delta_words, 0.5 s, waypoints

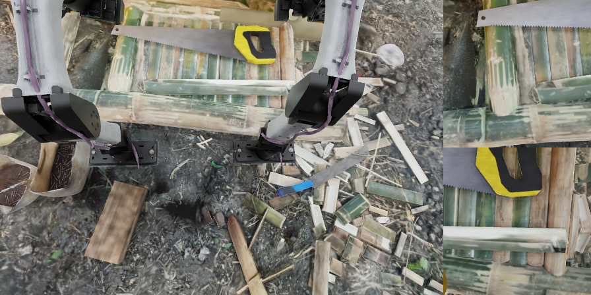R 256 546 519, -4 93 37, 100 2 5, 89. L -257 538 489, 5 89 46, 99 1 -11, 94. Camera 988, 9 96 27, 100 -9 0

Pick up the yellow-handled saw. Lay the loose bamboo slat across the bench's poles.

R right 9 down 81 away 87 tipnear 11 ccw 4 tipright 3 close 11 L right 130 down 88 away 36 tipnear 5 cw 35 tipleft 7 close 7
